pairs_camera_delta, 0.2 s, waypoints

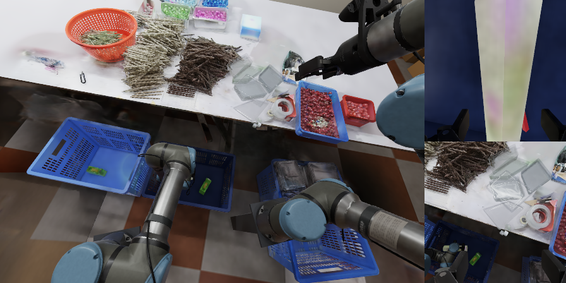R 283 -188 479, -19 -3 98, 98 -12 18, 88. L -285 297 1365, -42 46 78, 17 89 -43, 87. Camera 739, 9 -44 -89

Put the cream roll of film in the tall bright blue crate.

L: position x=-1 y=+7 z=+11 rotation rx=-0.1 ry=+0.0 rz=+0.0
